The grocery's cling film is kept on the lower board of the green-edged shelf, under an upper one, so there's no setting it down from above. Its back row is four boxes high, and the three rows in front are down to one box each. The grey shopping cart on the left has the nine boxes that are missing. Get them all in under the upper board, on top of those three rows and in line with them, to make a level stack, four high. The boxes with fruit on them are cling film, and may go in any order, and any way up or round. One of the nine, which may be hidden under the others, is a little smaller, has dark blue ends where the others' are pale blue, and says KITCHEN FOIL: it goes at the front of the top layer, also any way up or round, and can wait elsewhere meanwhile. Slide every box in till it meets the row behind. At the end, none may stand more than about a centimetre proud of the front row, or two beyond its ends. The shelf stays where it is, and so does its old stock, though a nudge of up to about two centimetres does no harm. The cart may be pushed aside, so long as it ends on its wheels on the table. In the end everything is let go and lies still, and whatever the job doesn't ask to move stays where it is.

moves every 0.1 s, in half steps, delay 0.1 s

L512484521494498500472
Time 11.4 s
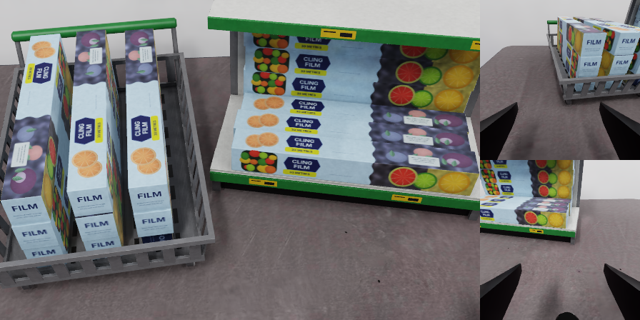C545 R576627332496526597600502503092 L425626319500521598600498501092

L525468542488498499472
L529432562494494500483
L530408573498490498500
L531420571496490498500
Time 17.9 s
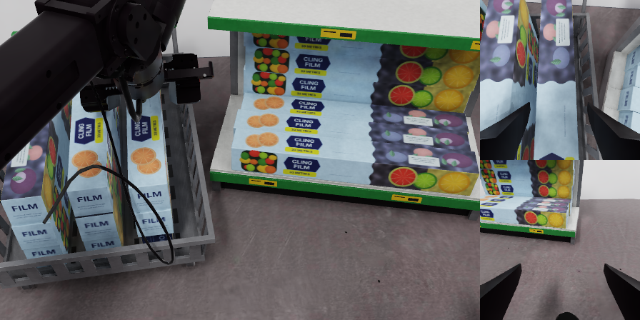C545 R576627332496526597600502503092 L468615395491580559599500515058

L498502498498500500460
L502502498498500500463
L502502496498500500464
L500502496498500500464
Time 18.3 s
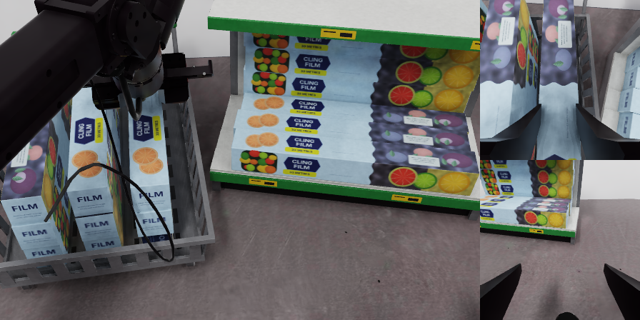C545 R576627332496526597600502503092 L468614395491580559599500515037

L500502498500500500464
L500500498
L500496498
L500488496
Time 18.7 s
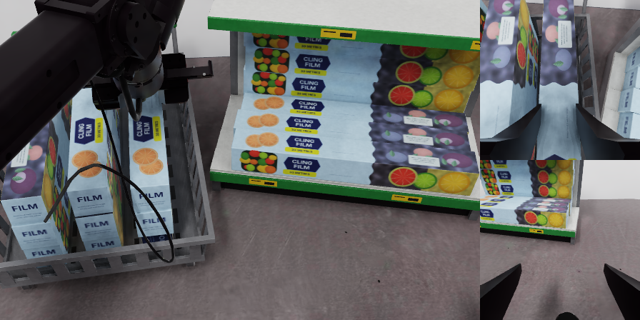C545 R576627332496526597600502503092 L467615395491580559599500515037

L500478496
L501460482
L504444468
L507436464
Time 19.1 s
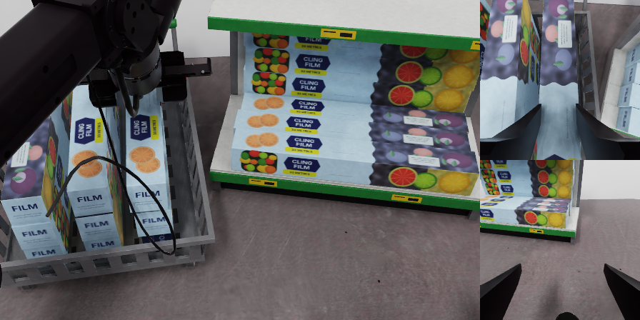C545 R576627332496526597600502503092 L468612391491582556599501515037

L506430468508498499490
L499442482508496499490
L495456488506496500490
L494470496508496503490
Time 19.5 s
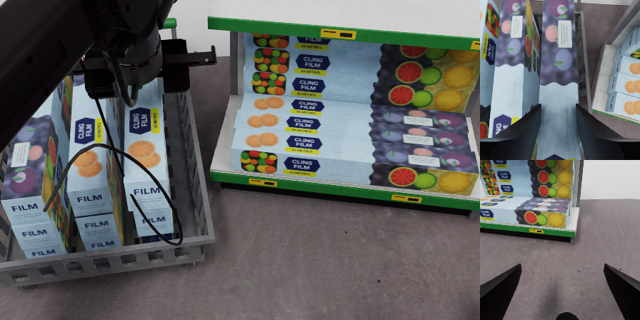C545 R576627332496526597600502503092 L469604387492582556599500514037

L496480502508496503490
L498480506508498501490
L495480508508498501490
L496480506508496501490
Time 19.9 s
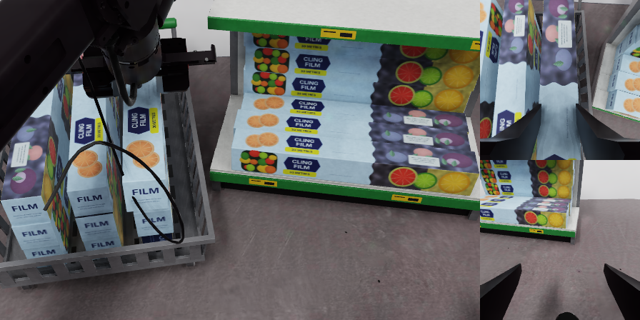C545 R576627332496526597600502503092 L469603386492582556599501514037

L498480506508496501490
L498482506508498501490
L500488504
L500494502
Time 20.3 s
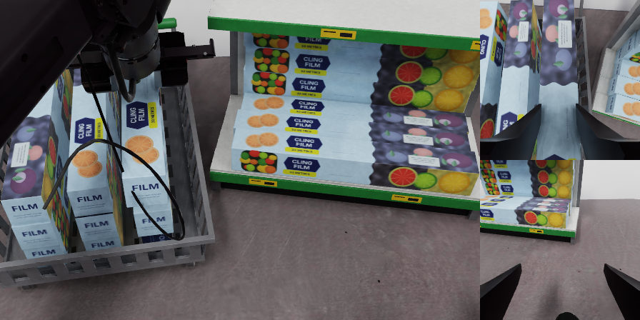C545 R576627332496526597600502503092 L469601386491580559599500516037

hold
hold
hold
hold
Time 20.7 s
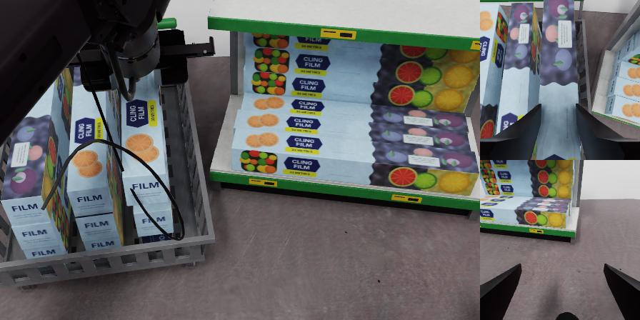C545 R576627332496526597600502503092 L469601386490580559599500516037

L504490478504506504490
L505480458507510509490
L510468449511516511490
L510466451513516511490
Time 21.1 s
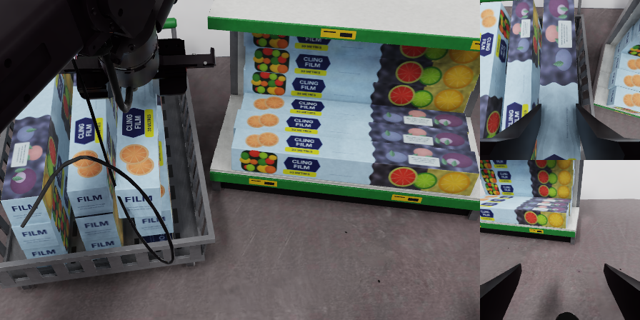C545 R576627332496526597600502503092 L470598379491578562599504510037

L504474444515518513490
L503478436515520517490
L504480452513516513490
L506480452515520513490
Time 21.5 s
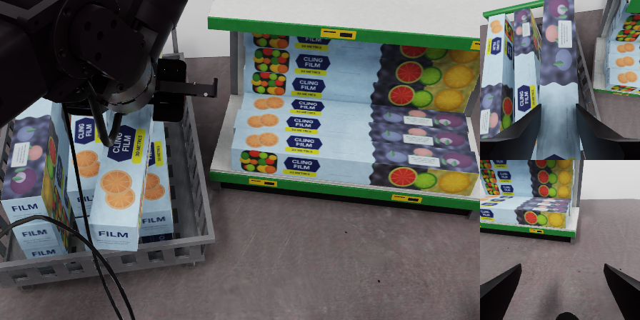C545 R576627332496526597600502503092 L471594367492572569599512499037

L506484442517524517490
L501486456515518515490
L513482461517522513490
L515490457519526517490
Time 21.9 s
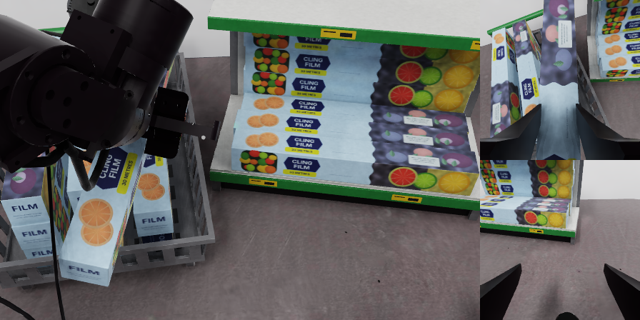C545 R576627332496526597600502503092 L471592359495566575597521489037

L529490460520532522490
L542488473521534520490
L553494490521534520490
L558496497520534522490
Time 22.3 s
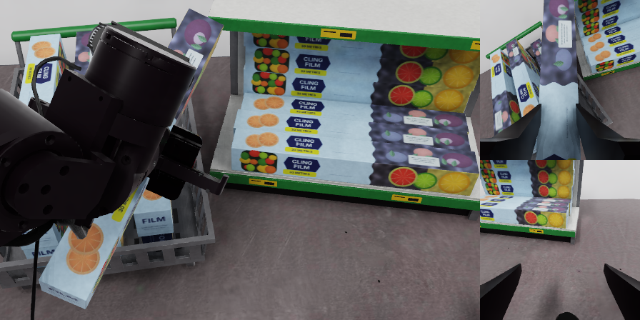C545 R576627332496526597600502503092 L477591351503557582590535473037

L564498503521534520490
L568498507519536519490
L573502514519536519490
L579508516519538519490
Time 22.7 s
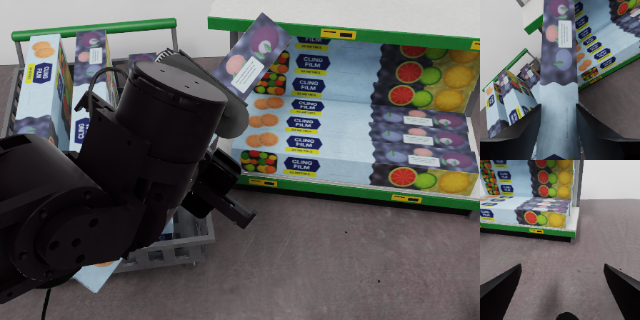C545 R576627332496526597600502503092 L489592352515547587575552459037

L583510518517538519490
L583510522517538517490
L582510526517540517490
L584506531519540516490
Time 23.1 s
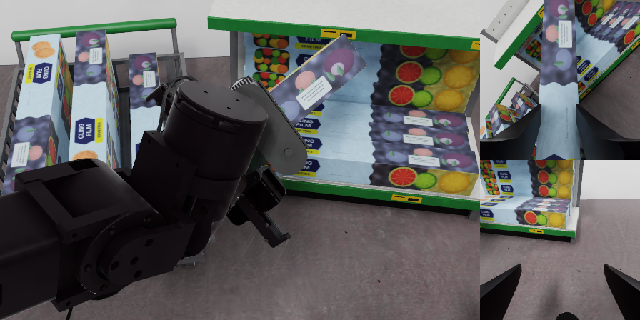C545 R576627332496526597600502503092 L503596356528543586557565449037

L582506532521540516490
L580510534521540516490
L552502522513528509490
L548504526513528509490
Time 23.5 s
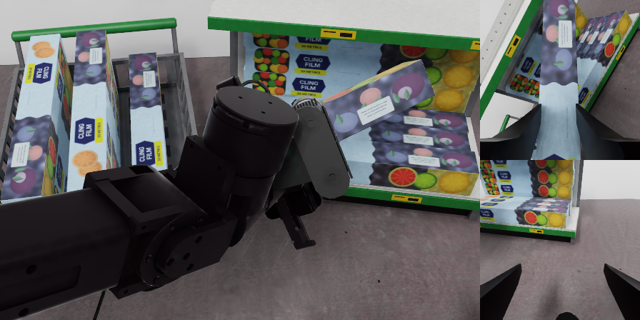C545 R576627332496526597600502503092 L515600360541539582539574445037

L557508537515532511490
L565520543517538515490
L559524537517538515490
L542508523513528509490
